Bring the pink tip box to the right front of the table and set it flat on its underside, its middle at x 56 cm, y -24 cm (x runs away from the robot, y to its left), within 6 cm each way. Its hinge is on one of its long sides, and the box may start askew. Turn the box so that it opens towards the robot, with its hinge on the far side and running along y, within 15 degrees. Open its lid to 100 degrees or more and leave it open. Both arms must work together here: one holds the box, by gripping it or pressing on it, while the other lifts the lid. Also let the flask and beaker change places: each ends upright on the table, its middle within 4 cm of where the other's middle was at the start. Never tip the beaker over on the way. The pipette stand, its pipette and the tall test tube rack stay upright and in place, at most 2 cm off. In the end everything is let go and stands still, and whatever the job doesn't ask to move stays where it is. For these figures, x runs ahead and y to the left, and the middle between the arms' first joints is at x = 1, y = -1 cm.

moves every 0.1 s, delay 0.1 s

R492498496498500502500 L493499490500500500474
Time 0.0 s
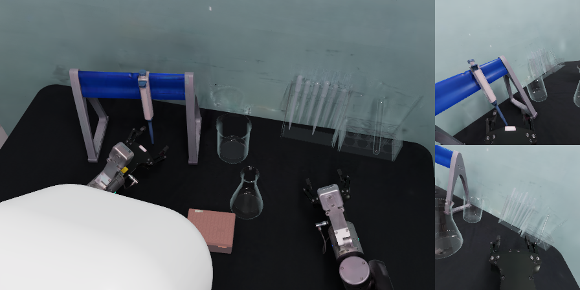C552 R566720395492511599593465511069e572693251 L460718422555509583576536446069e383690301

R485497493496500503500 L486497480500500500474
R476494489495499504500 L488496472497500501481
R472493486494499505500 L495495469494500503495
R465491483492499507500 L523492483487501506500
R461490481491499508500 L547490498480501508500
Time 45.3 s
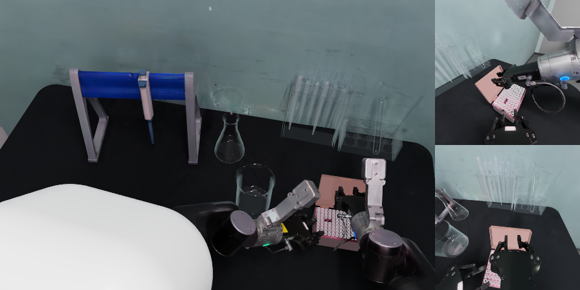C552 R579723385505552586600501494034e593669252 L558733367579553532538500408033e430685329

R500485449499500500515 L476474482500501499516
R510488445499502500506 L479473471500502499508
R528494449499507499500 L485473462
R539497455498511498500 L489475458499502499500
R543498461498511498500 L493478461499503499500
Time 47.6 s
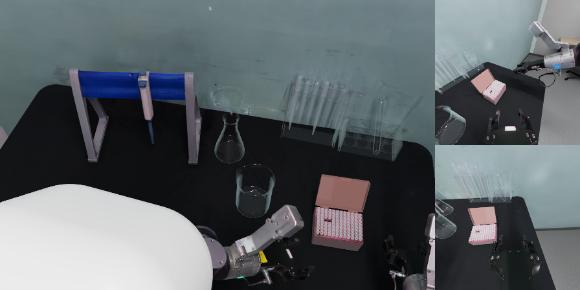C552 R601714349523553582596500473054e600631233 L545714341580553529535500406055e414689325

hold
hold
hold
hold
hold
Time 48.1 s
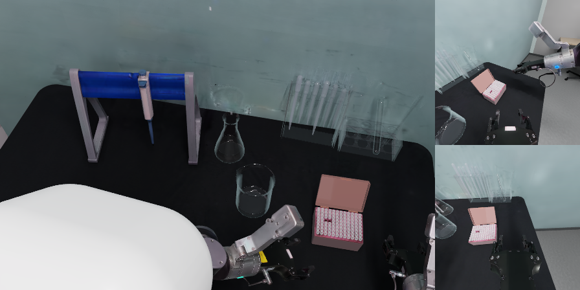C552 R601714349523553582596500473054e600631233 L545714341580553530535500406055e414689325

done
